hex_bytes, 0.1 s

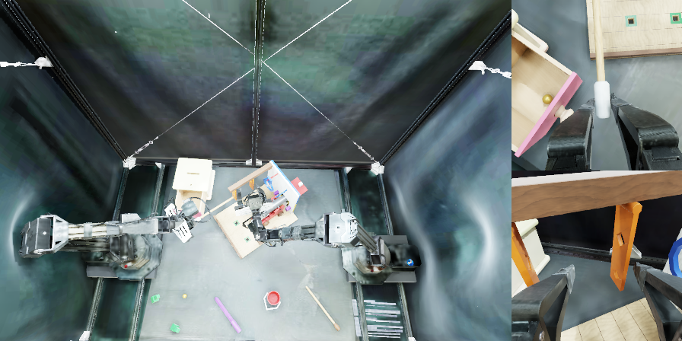R -4 1110 463, -23 15 96, 97 0 24, 62. L -218 1128 326, 47 82 32, 57 0 -83, 14. Camera 1248, 2 90 44, 100 -2 0

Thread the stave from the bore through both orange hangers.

8007F97FC80080080000D81E800812800800800FFF
